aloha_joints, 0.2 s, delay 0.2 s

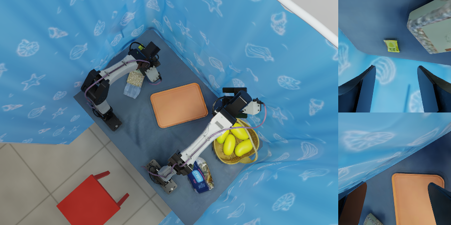R joints 4 115 127 -60 -1 46, 501 -168 278, 66 6 -75, -48 -73 -49, 86. L joints 3 99 71 -47 -8 102, 371 308 101, 26 15 -96, -96 16 -23, 58. Camera 137 -149 1356, 10 11 -99, 74 -67 0
[0.053, 1.720, 1.234, -0.814, -0.131, 1.785, 0.66, 0.065, 2.013, 2.215, -1.046, -0.020, 0.803, 0.99]

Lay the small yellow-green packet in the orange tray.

[0.184, 1.944, 1.553, -1.073, -0.060, 1.872, 0.67, 0.065, 2.013, 2.215, -1.046, -0.020, 0.803, 1.00]
